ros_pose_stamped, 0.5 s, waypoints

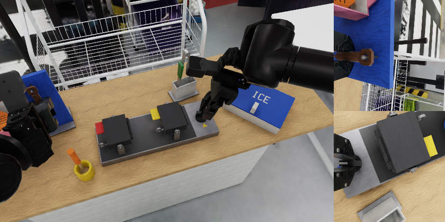R 554 -167 151, 11 28 -95, 92 -39 0, 10. L 653 277 266, 84 10 -54, 12 -99 1, 16. Camera 155 77 835, 53 -17 -83, -30 -95 0
right_pose: {position: {x: 0.5535, y: -0.1673, z: 0.1511}, orientation: {x: -0.823, y: -0.547, z: -0.128, w: 0.087}}
right_gripper: {position: 0.0101}
left_pose: {position: {x: 0.6533, y: 0.2770, z: 0.2665}, orientation: {x: -0.875, y: -0.058, z: -0.480, w: 0.023}}
left_gripper: {position: 0.0161}

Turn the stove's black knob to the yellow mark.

right_pose: {position: {x: 0.5531, y: -0.1672, z: 0.1501}, orientation: {x: -0.939, y: -0.308, z: -0.147, w: 0.046}}
right_gripper: {position: 0.0000}
left_pose: {position: {x: 0.6533, y: 0.2774, z: 0.2665}, orientation: {x: -0.875, y: -0.057, z: -0.480, w: 0.023}}
left_gripper: {position: 0.0000}
